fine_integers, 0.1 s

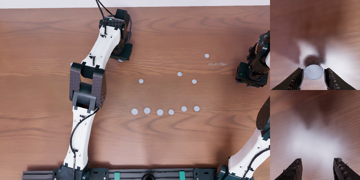R 358 -370 55, -2 0 -100, -31 -95 0, 38. L 491 121 22, 4 -1 -100, -24 -97 0, 21. Camera 30 25 906, 33 4 -94, 0 -100 -4
35765,-36964,5501,-31003,4972,339,3799,49095,12104,2155,31120,-3850,618,2052

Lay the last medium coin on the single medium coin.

35764,-36957,5517,-31001,4978,345,3850,46936,9053,7510,30769,-5129,1371,1018
